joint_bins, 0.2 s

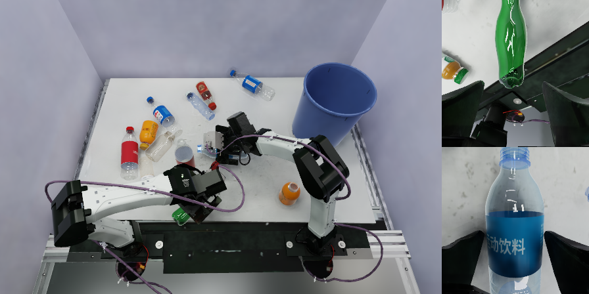R joints 37 110 69 -10 -19 -53, 358 -1 38, 27 62 -74, 94 0 35, 90. L joints -70 77 58 -61 -15 -22, 108 115 101, 29 -4 -96, -68 -71 -18, 85. Camera -174 15 951, 51 0 -86, -1 -100 0

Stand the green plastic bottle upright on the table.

128 128 128 128 128 128 255 128 128 128 128 128 128 240
